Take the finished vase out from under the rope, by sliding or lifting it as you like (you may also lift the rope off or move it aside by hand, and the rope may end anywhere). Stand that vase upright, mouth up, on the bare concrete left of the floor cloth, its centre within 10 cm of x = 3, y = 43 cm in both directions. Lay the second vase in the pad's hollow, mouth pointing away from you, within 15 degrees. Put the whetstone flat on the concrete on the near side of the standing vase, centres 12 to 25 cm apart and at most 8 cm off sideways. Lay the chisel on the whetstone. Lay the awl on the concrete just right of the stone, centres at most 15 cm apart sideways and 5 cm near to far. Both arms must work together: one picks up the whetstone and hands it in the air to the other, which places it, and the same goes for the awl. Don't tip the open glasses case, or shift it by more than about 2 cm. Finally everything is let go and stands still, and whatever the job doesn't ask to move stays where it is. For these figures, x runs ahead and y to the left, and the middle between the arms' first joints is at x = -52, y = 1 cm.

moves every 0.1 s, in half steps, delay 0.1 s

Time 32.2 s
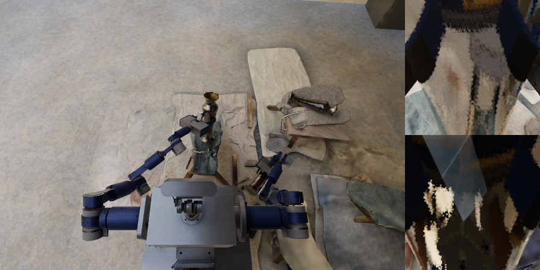C560 R604870374491599491573500432086e580776319 L508762432561541568578482440077e412762337

R501500498498502499460
R500500500500500500460
R498502499500500500460
R500500500500500500460
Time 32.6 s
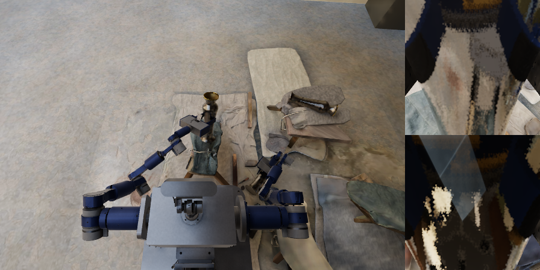C560 R603870374491599491573500432072e580776319 L508762432561541568578482440077e412762337

R502496501
R500494500
R498490499
R500486500
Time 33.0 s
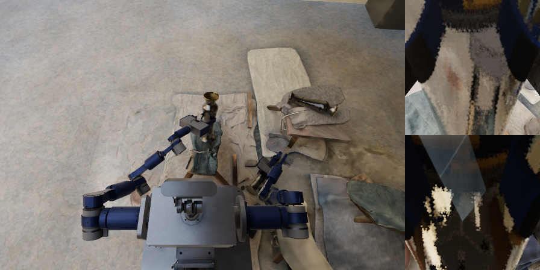C560 R604869374492599491573500431072e580776319 L508762432561541568578482440077e412762337

R500490500
R500492500
R500496500
hold
